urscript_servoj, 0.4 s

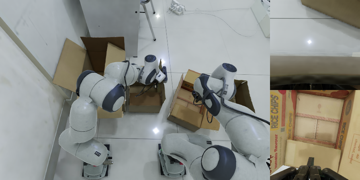R joints -1 -36 -29 -155 -16 117 2, 295 -422 242, -4 5 -100, -32 -95 -4, 0. L joints -27 26 -13 -114 -7 148 58, 489 -182 112, 1 -24 -97, -100 1 -1, 1. Camera -116 20 1165, 47 -3 -88, -2 -100 2
servoj([-0.0239, -0.6291, -0.5012, -2.7103, -0.2816, 2.0486, 0.0393]) # right
rq_move(254) # right
servoj([-0.4721, 0.4575, -0.2315, -1.9882, -0.1289, 2.5878, 1.0112]) # left
rq_move(253) # left

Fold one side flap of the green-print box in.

servoj([-0.0009, -0.6312, -0.5094, -2.6814, -0.2422, 1.9988, 0.0188]) # right
rq_move(255) # right
servoj([-0.4729, 0.4481, -0.2324, -1.9941, -0.1270, 2.5853, 1.0080]) # left
rq_move(254) # left
